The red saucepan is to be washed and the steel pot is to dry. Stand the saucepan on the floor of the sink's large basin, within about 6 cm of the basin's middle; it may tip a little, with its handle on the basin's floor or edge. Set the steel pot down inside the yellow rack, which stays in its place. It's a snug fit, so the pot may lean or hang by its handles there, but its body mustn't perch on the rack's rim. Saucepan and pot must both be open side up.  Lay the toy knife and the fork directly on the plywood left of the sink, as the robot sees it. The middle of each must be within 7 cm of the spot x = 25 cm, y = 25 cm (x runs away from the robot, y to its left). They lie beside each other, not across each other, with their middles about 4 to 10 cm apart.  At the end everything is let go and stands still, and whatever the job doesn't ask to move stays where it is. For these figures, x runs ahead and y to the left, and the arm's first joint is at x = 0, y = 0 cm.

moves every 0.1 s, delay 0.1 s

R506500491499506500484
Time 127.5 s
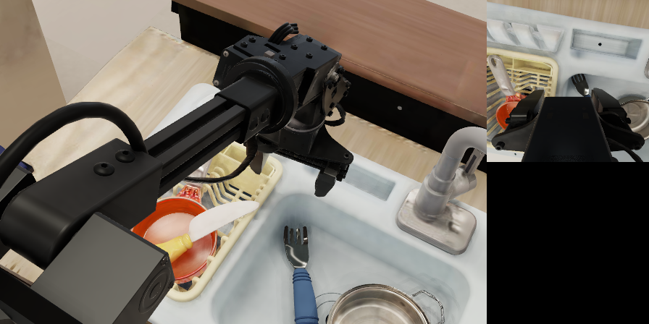C555 R510623330499599511408494539056

R514501482498512499484
R520506474497523499491
R526511469496532499500
R526518467494535501500
R525521467493536503500
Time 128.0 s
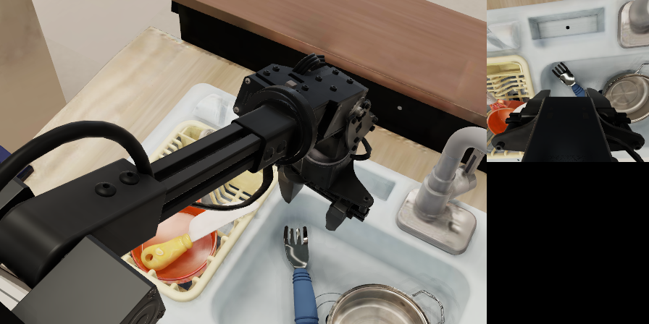C555 R517625320502600507425496566041

R523522469494529503500
R522522471495522502500
R515520480497511501500
R509519487498503501500
R505513493
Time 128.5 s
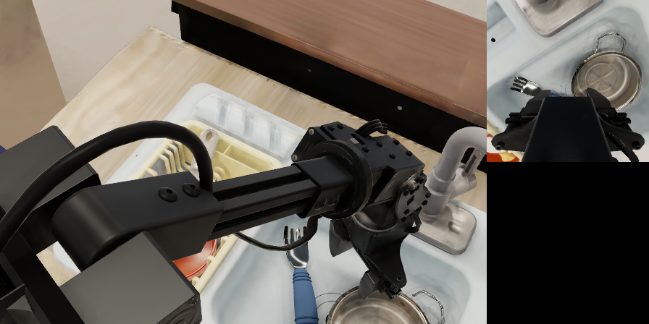C555 R525634309500600501454499589041

R504506495
R503503496
R502503497
R503502497
R503502497
R502502497
R502503497
R502502497
R503502497
R503502497
R503502497
R502503497
R502510498500502500500
R501518499501502501500
R500522497
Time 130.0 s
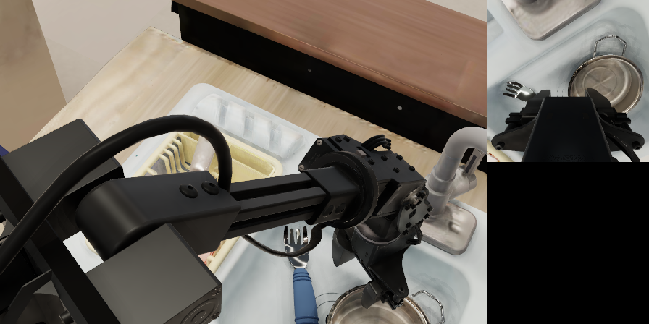C555 R526637308501600501454500589041

R500522496
R500518498
R499515498
R500508499500502500460
R500504498500502500460
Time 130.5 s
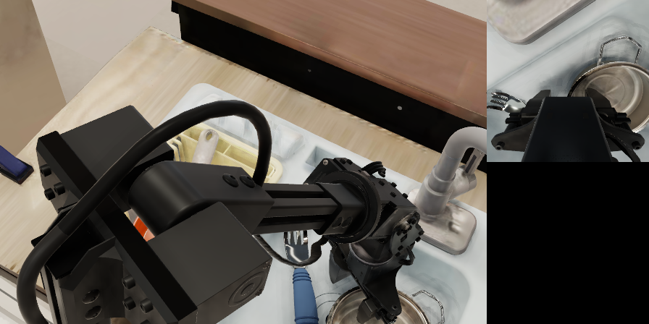C555 R526645308500600500454500589034

R501502499500502500474
R501502499500501501492
R500502499500501501492
R500502499500501501492
R500491501500500500492
R500480504500500499492
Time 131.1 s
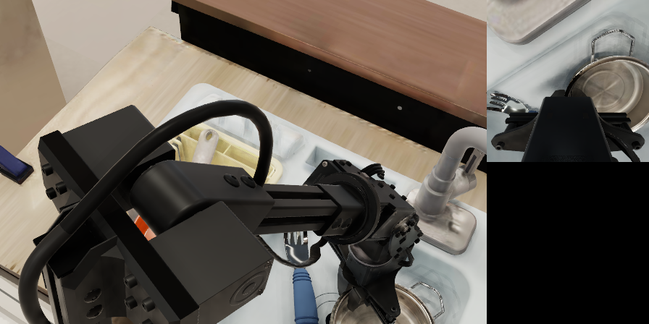C555 R526646308500600500454500589009

R498467505
R497458506
R497462506
R498469505
R500483503
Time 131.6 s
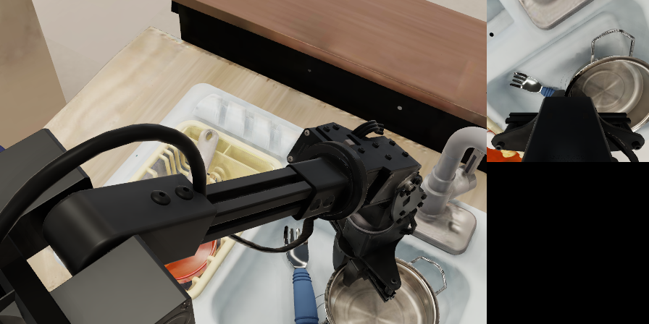C555 R523631309499600500455499589009

R502493502
R502498500
R502498500
R502498500
R502498501
R502498500
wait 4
R496497510
R491495519499500501492
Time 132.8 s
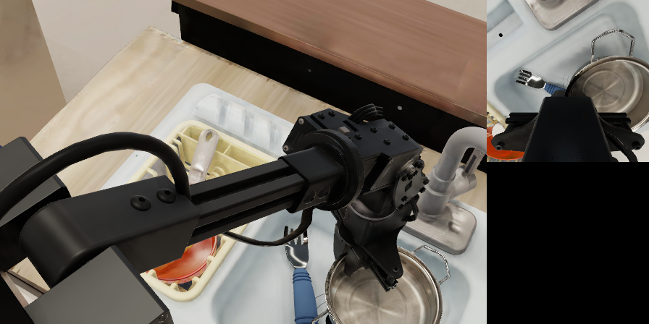C555 R523628310500600500455500590009

R485495538499504501492
R483497551499511500492
R487501556499513500492
R493504554499514500492
R503507546499512500492
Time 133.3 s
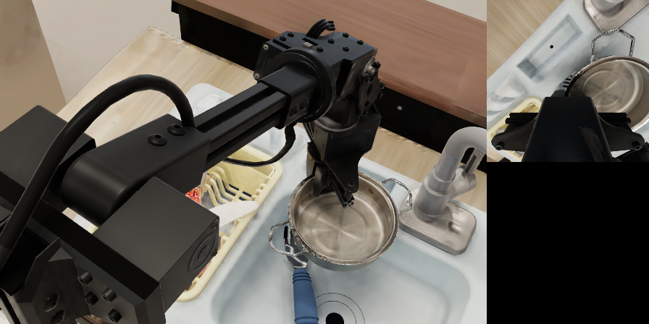C555 R518625331500600500473500596009

R508509541499509501492
R515511529499506500492
R520513521500504500492
R514516509500501500492
R506518503
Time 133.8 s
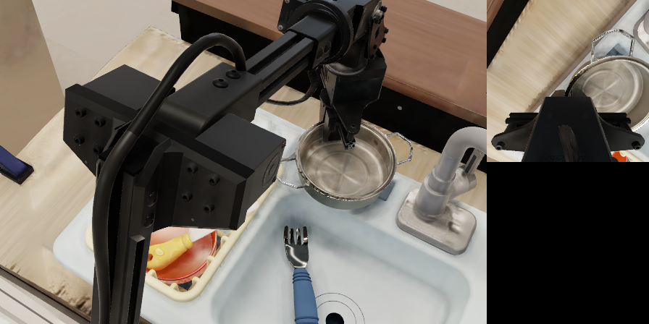C555 R523629347500600500484500599009

R503512498
R503506499
R502506499
R503505499
R503505499
R502505499
R502506498
R502506499
R503506499
R502505499
R502505499
R502505499
R502505499
R502505499500500501518
R502505498500500501518
R501504498499500501515
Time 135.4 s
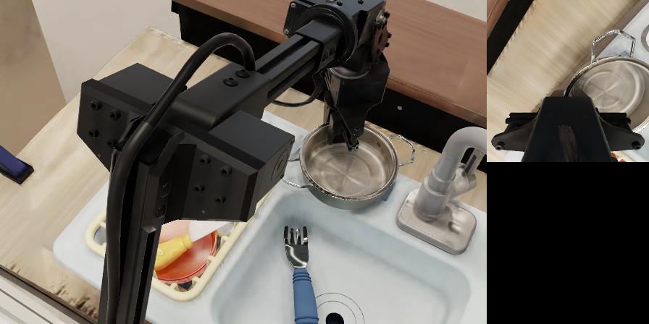C555 R524631348501600501485500599018

hold
hold
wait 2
R501487502500499500500
R503473504501499499500
R502468502501493498518
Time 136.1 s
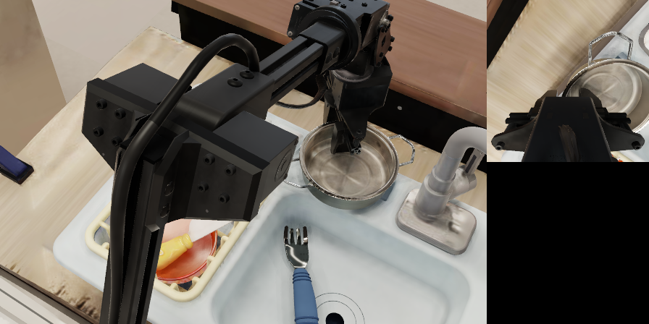C555 R524630348500600499484501599026

R500468498501486499518
R496477485501479499510
R493487474501474499500
R490495465501471500500
R489500464501468501500
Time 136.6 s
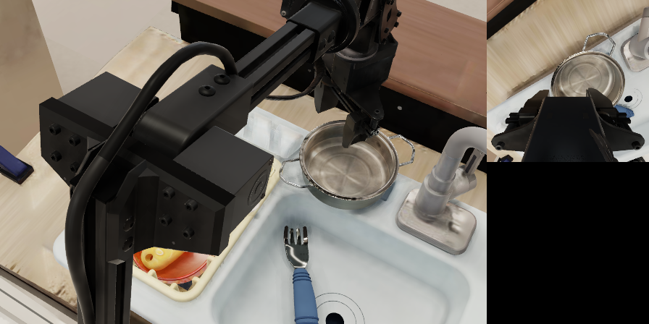C555 R523620341501600500450500587044

R489503464500467501500
R489505465500466501500
R489509465500466500500
R490511465501467500500
R490515465500468500500
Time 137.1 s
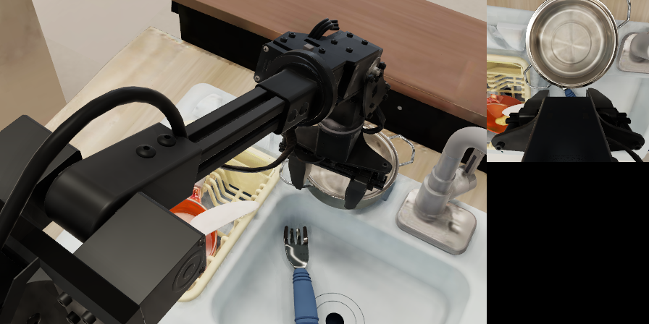C555 R518624324501600500408501538044

R491517465500471500500
R492524471499477501500
R493529476499484502500
R495526486499493502500
R497522494
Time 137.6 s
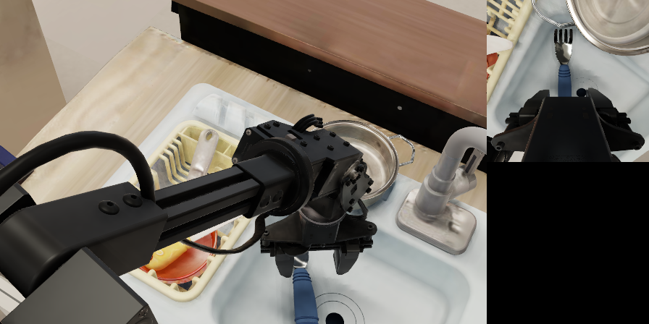C555 R515634310501600499400501495044

R498512499
R498505499
hold
hold
R498508499
R497516498500503500500
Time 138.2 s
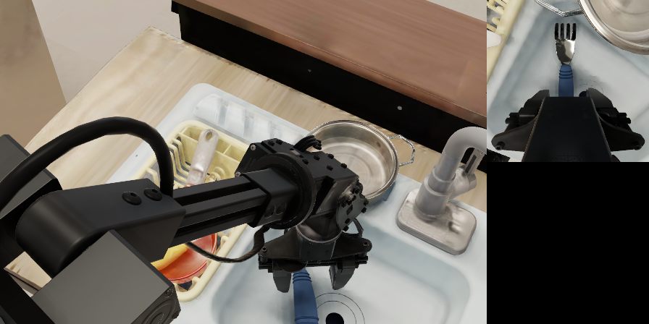C555 R515639309500600499400500495044

R497520497
R497519498
R498515499
R498512499
R498507499500501501460
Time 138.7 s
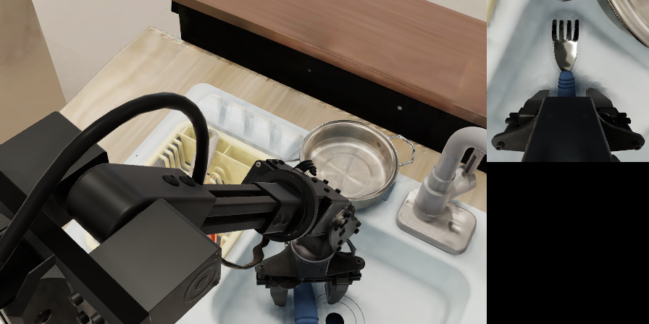C555 R515647309501600499400501496044

R498503499500501501460
R499501499500501501470
R499500500500501500480
R499500500500501500480
R499500500500500500480
R499492497500499500490
R499483494499497500490
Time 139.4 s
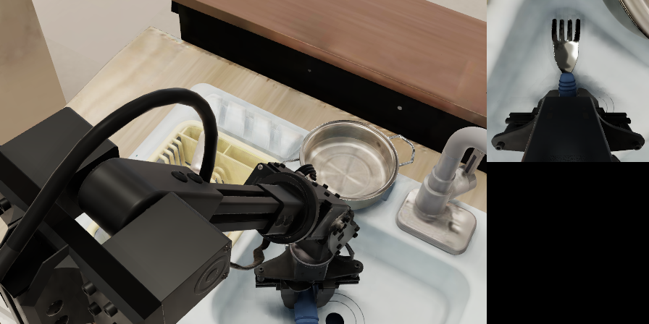C555 R514648309500600499400500496021

R500471492500498499490
R502462493502499498490
R500456488502500497490
R498453483
R499461485
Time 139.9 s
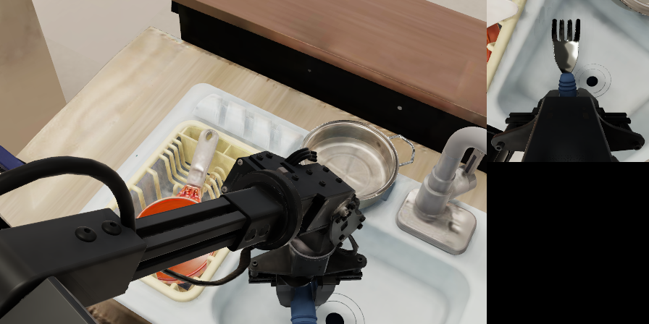C555 R512633303498600498400498496021

R501471489
R501485494
R502493498
R501498499
R501498499
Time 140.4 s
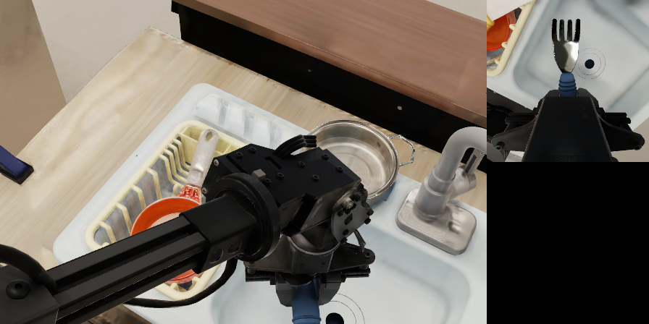C555 R512624300500600500400500496021

R501498499
R501498499
R501498499
R501498500
R501498500
hold
R501498500
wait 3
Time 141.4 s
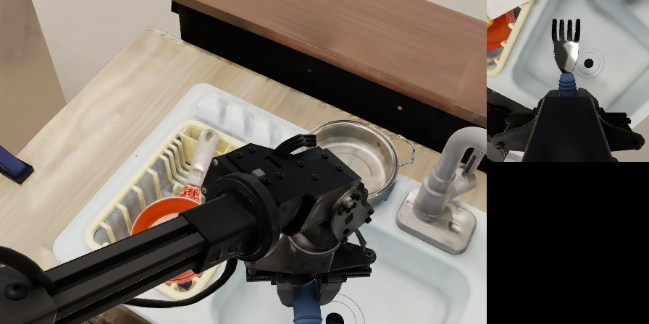C555 R512624300500600500400500496021

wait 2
R495491506
R490482512
R476484526500498500490
R465489537499496500490
R456495543499492501490
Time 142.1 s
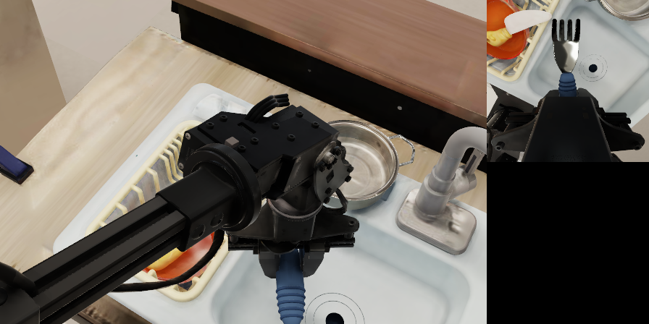C555 R506618306500600499400500497021

R453499545499490500490
R452504546500489500490
R453508548501488500490
R451511546500489501490
R449514545500490502490
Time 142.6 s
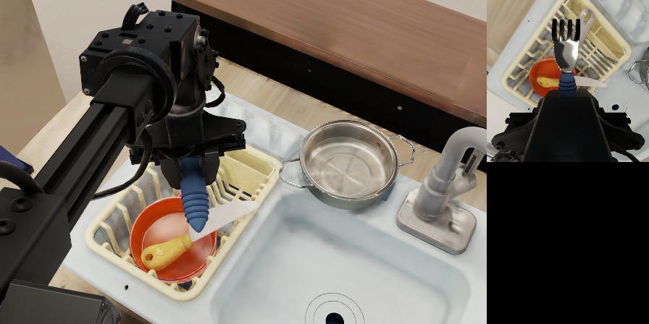C555 R485618328501600499402501482021

R449519543500490502490
R451522542500490502490
R454528539499491501490
R456532538499493501490
R464538530499494501490
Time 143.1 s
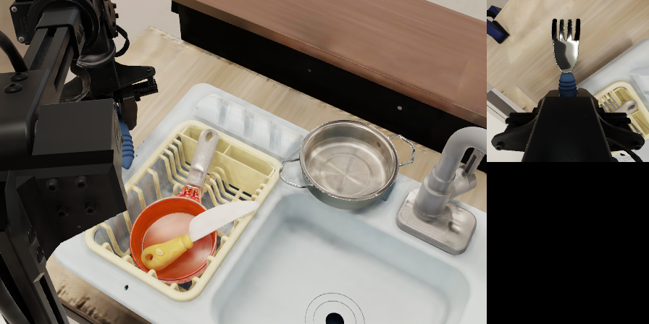C555 R464627349501600500406501466021

R470542524500495501490
R483544510498497501490
R493545500497497501490
R504539495498500501490
R510533494498502501490
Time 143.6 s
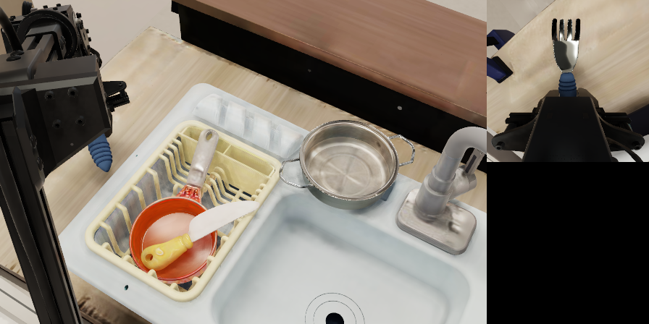C555 R455645358500600501409500459021

R507525494
R505519495
R501512496
R499506497
R499505497
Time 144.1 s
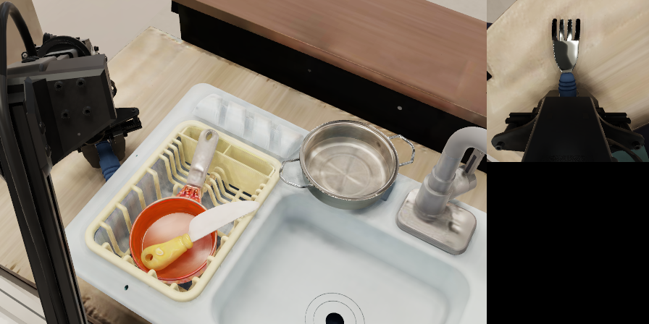C555 R457653357500600500409500459021

R499504497
R499504497
R500504498
R499504497
R499504497
R499503498
R499503498
R499503498
R499504497
R499503498
R499503498499501500514
R499503498499501500514
R499504498499501501512
R499504497
R499503497
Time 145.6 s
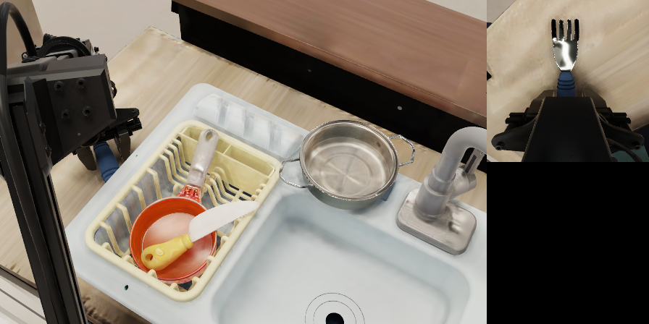C555 R457653357500600500409500459034

R499503498
R499503498
R498492503500502501500
R496479508501502501500
R495471507502506500505
R495466506503509499505
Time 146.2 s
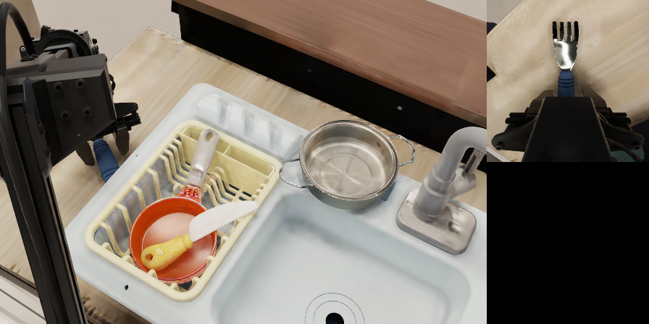C555 R457649358500600499408500461035

R505467493503520498500
R515469482503529497500
R517472475503532496500
R516477472502533496500
R517480471502534496500
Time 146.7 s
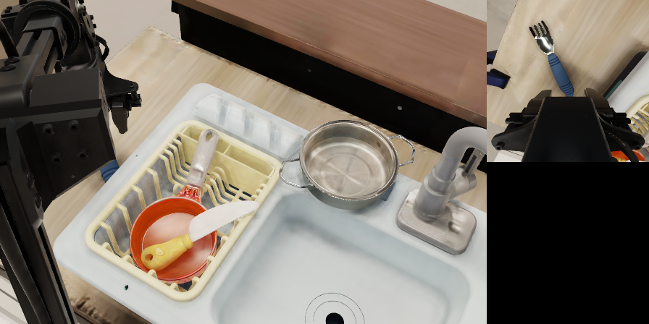C555 R460633353505600505400505504038

R517482471502535495500
R518485470502535495500
R518487470501535495500
R519490468500535495500
R520492467500534494500
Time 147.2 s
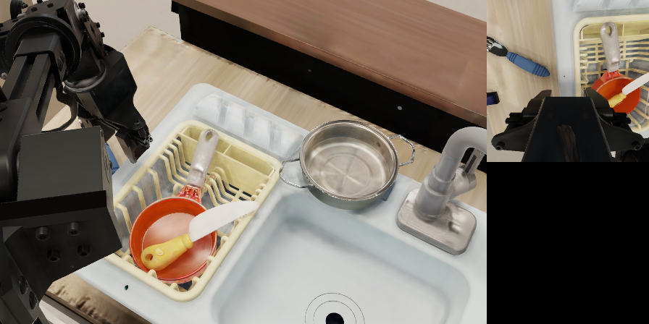C555 R469624339515599502423511563038

R522498464499533495500
R523502464499531496500
R520513470499523497500
R517521477499515498500
R512524486498508499500
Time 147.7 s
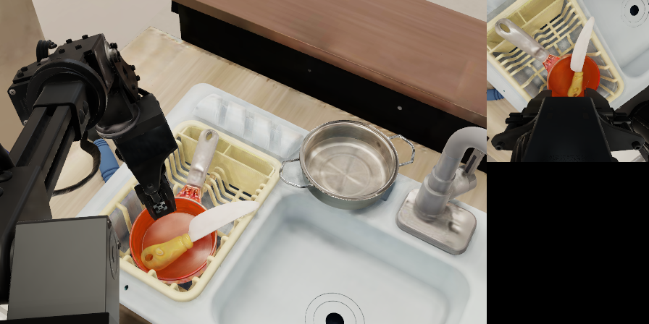C555 R479625323521597491464516592038

R507524491497503500500
R503515495
R501509496
R500503499
R500504498
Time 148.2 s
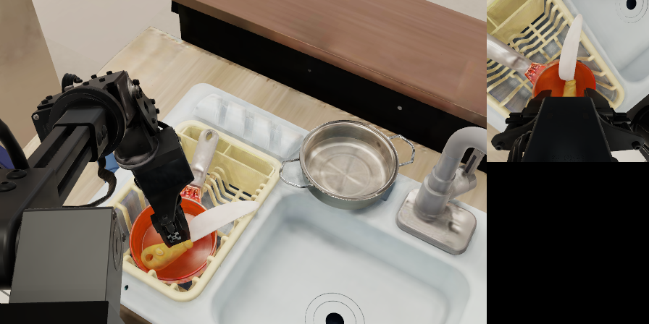C555 R482631321521597489468517593038

R500503498
R500503498
R500503499
R500503499
R500503498
R500503498
R500503499
R500503499
R500503498
R502511497
R503519496
R504523494499501499500
R504523493
R503519494
R503515495
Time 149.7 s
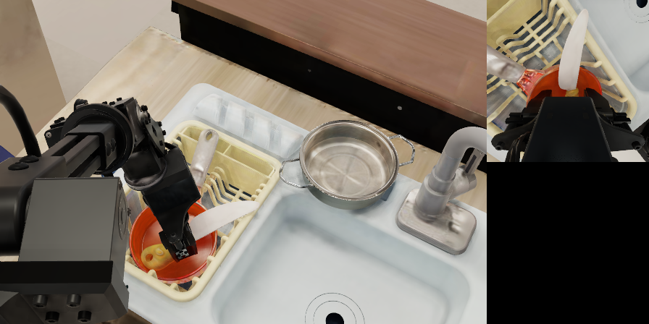C555 R483639320522597490468516593038

R501509496499501501462
R500505497499501501462
R500504497499501500476
R500503497500501500482
R500503498500501500482
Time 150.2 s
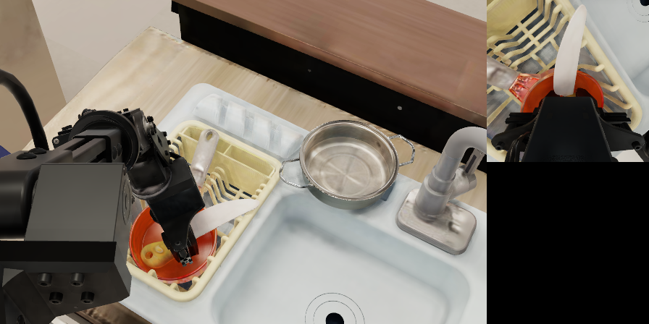C555 R484641320522597490468517593019

R499503497499501500482
R500494499500501501490
R501484501
R504475501
R507468504
R508472503
